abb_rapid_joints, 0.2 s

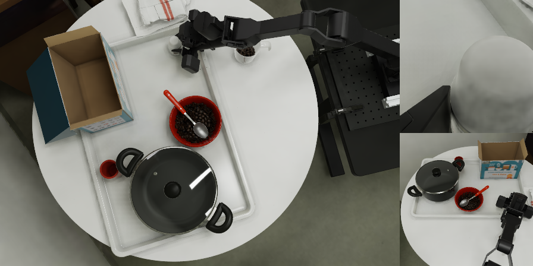R joints -21 154 117 2 0 0, 640 -245 43, 77 -29 -58, -35 -94 0, 39. Camera 663 213 1138, -3 -15 -99, -97 23 -1
MoveAbsJ [-21.0,153.7,117.2,1.5,-0.3,-0.1], vmax, fine, tool0;
g_MoveTo 38.7;

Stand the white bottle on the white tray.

MoveAbsJ [-21.0,153.6,116.9,1.9,-0.3,-0.1], vmax, fine, tool0;
g_MoveTo 50.6;
